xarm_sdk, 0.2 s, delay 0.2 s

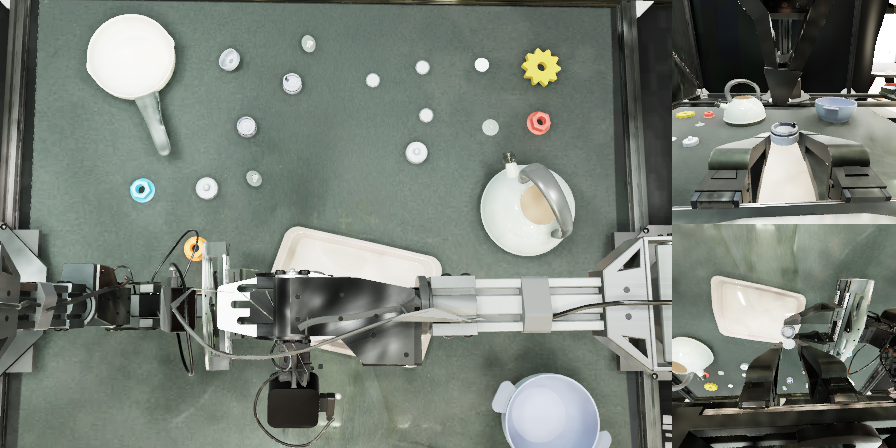R 4 37 144, 0 1 -100, 0 100 1, 18. L 1 42 96, 1 -100 8, -100 -1 0, 24. Camera 7 17 856, 11 -3 -99, 0 -100 3
right.set_servo_cartesian([3.8, 36.9, 143.8, 179.3, 0.2, -180.0])
right.set_gripper_position(297)
left.set_servo_cartesian([1.2, 42.3, 95.9, -1.3, -85.5, 91.9])
left.set_gripper_position(407)

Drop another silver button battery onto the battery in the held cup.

right.set_servo_cartesian([-0.7, 36.4, 126.0, 180.2, 0.0, -179.9])
right.set_gripper_position(0)
left.set_servo_cartesian([1.2, 42.3, 95.8, -1.3, -85.5, 91.9])
left.set_gripper_position(253)
